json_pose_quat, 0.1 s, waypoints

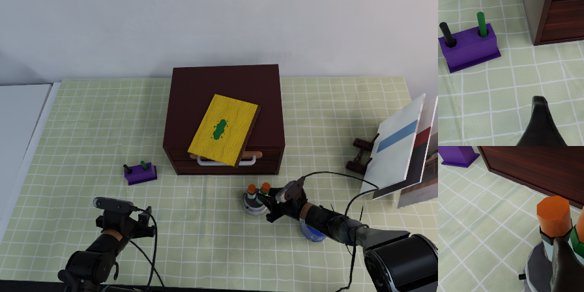R 305 -55 96, 49 76 -43, 72 -63 -29, 24. L 211 269 205, 74 -10 -67, -13 -99 1, 44. Camera 3 -11 945, 47 10 -88, 7 -99 -8
{"right": {"position": [0.305, -0.055, 0.096], "rotation": [0.328, -0.798, -0.277, -0.423], "gripper": 0.024}, "left": {"position": [0.211, 0.269, 0.205], "rotation": [0.031, 0.911, -0.057, 0.407], "gripper": 0.044}}

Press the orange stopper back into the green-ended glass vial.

{"right": {"position": [0.307, -0.058, 0.092], "rotation": [0.315, -0.797, -0.287, -0.429], "gripper": 0.000}, "left": {"position": [0.212, 0.271, 0.205], "rotation": [0.027, 0.911, -0.064, 0.406]}}
